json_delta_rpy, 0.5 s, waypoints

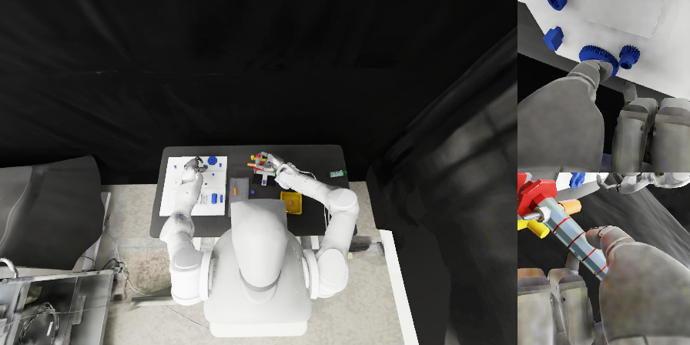R 554 2 171, 13 84 -53, -97 22 10, 20, tips -39 -81 196, -38 -109 196, -19 -77 100, 0 -79 94, 19 -84 81. L 598 343 46, 31 -29 -91, 69 72 0, 25, tips -42 81 195, -40 113 196, -17 76 101, 2 78 95, 22 81 85. Camera 48 -4 1268, 37 0 -93, -1 -100 -1

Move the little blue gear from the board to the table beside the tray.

{"right": {"position": {"x": 14.0, "y": -13.7, "z": 10.9}, "rotation": {"roll": -3.1, "pitch": -4.6, "yaw": 0.9}, "grip": 0.00, "thumb": {"thumb_x": -0.3, "thumb_y": 0.6, "thumb_z": 0.3}, "index": {"index_x": 0.2, "index_y": 0.5, "index_z": -0.2}, "ring": {"ring_x": 0.0, "ring_y": 0.0, "ring_z": 0.1}}, "left": {"position": {"x": 0.1, "y": 0.2, "z": 0.2}, "rotation": {"roll": -0.5, "pitch": -0.3, "yaw": 0.0}, "grip": 0.29, "thumb": {"thumb_x": 0.5, "thumb_y": 0.8, "thumb_z": -0.4}, "index": {"index_x": 0.3, "index_y": -0.8, "index_z": -0.3}}}
